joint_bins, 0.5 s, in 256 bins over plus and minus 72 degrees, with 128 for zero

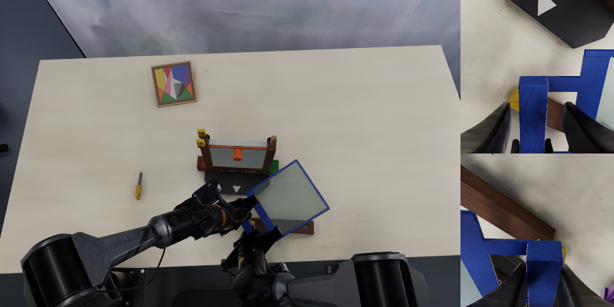R joints 93 101 -45 -48 52 -87, 120 -42 61, 60 -6 -80, -43 82 -38, 22. L joints -56 93 -43 -14 18 -75, 166 -14 77, 20 -37 -91, 42 -81 42, 39. Camera 7 6 907, 37 0 -93, -3 -100 -1

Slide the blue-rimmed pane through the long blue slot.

128 128 129 128 128 128 0 130 119 129 131 136 129 102
